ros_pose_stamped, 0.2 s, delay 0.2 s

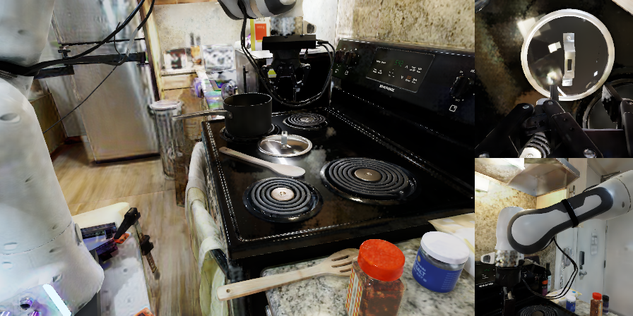R 643 239 165, 0 0 -100, -81 59 0, 50. Camera 155 -475 394, 36 82 -45, 90 -43 -6
pose: {position: {x: 0.6429, y: 0.2385, z: 0.1653}, orientation: {x: 0.455, y: -0.891, z: 0.000, w: 0.002}}
gripper: {position: 0.0499}

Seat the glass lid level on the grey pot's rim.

pose: {position: {x: 0.6420, y: 0.2379, z: 0.1296}, orientation: {x: 0.454, y: -0.891, z: 0.000, w: 0.003}}
gripper: {position: 0.0504}
